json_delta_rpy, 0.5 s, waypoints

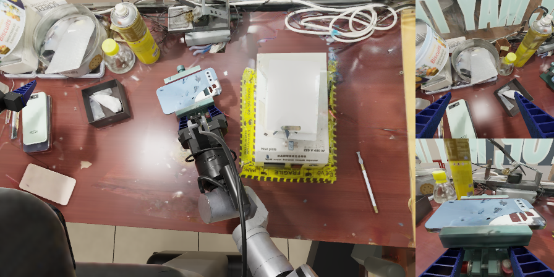R 427 -58 42, 92 35 -17, 36 -93 0, 60. L 433 317 238, 76 -21 -61, -26 -97 2, 103. Camera 134 -203 883, 23 12 -97, 1 -99 -13

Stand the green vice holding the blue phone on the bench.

{"right": {"position": {"x": 0.0, "y": -2.0, "z": -6.0}, "rotation": {"roll": -0.2, "pitch": 0.2, "yaw": -0.1}, "grip": 0.68}}
